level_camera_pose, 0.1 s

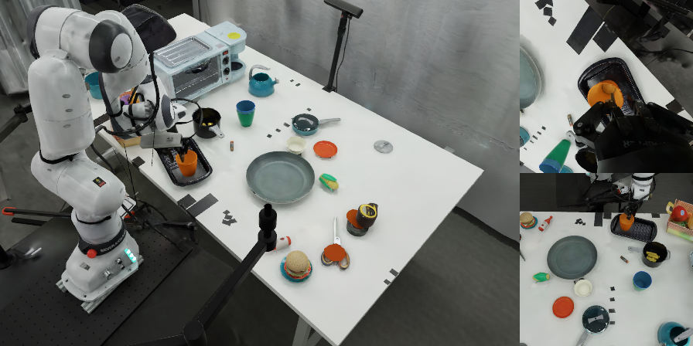R -301 1036 1023, 12 99 0, -99 12 3, 34. Camera 1110, 0 74 68, 100 0 0
R425759506512599500401512503034

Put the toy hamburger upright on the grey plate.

hold
